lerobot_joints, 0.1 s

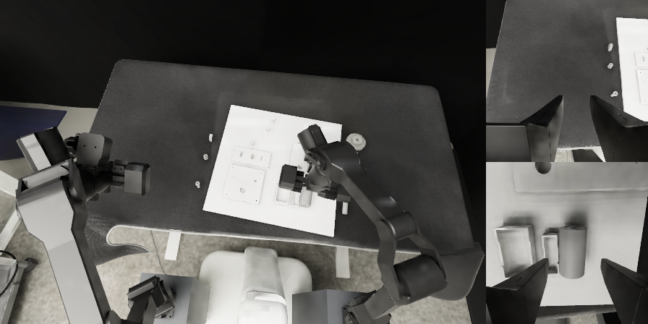R joints 23 103 79 -62 2 31, 317 -122 71, 6 -1 -100, -15 -99 0, 48. L joints 31 67 78 -67 21 27, 266 337 262, 63 -4 -77, -5 -100 1, 25. Camera 19 55 854, 43 2 -90, 8 -100 2
{"right_j1.pos": 23.0, "right_j2.pos": 103.3, "right_j3.pos": 78.5, "right_j4.pos": -61.9, "right_j5.pos": 2.1, "right_j6.pos": 31.4, "right_grip.pos": 56, "left_j1.pos": 30.8, "left_j2.pos": 66.9, "left_j3.pos": 77.9, "left_j4.pos": -66.9, "left_j5.pos": 21.1, "left_j6.pos": 27.2, "left_grip.pos": 29}

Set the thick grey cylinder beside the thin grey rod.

{"right_j1.pos": 23.0, "right_j2.pos": 103.9, "right_j3.pos": 75.6, "right_j4.pos": -58.3, "right_j5.pos": 2.1, "right_j6.pos": 31.8, "right_grip.pos": 55, "left_j1.pos": 30.8, "left_j2.pos": 66.9, "left_j3.pos": 77.9, "left_j4.pos": -66.9, "left_j5.pos": 21.1, "left_j6.pos": 27.2, "left_grip.pos": 29}
